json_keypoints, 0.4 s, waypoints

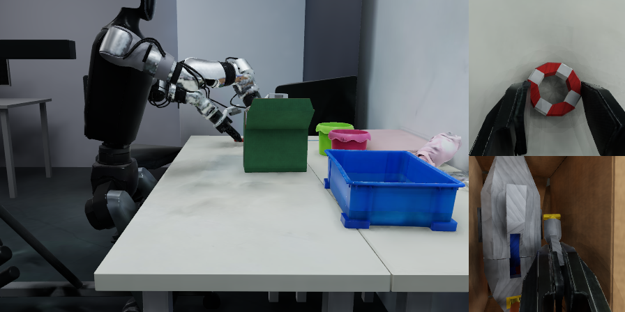R 383 -21 91, 47 -19 -86, 7 -96 25, 5. L 287 375 24, 71 14 -69, 18 -98 -1, 41. Camera 307 -1138 272, -2 98 -20, 100 2 0
{"right": {"points": [327.2, 2.1, 194.6, 382.3, -8.5, 87.8, 384.2, -32.8, 94.1]}, "left": {"points": [202.1, 359.0, 106.6, 292.9, 345.4, 23.4, 281.6, 405.5, 23.7]}}

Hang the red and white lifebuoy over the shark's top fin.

{"right": {"points": [327.2, 0.8, 183.1, 382.0, -4.4, 74.6, 385.0, -43.1, 85.4]}, "left": {"points": [204.2, 355.3, 124.9, 295.1, 346.1, 42.9, 285.4, 396.6, 42.7]}}
